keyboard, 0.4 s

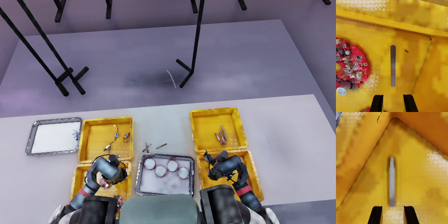R 263 1200 264, -6 99 9, 78 -1 62, 22. L -310 1214 232, 1 100 0, 97 0 25, 19. Camera 1274, -1 87 49, 100 1 0

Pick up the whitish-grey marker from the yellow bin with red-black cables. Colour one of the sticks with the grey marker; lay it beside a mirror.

R> a9 f24 w9 x1 L> f19 w3 x2
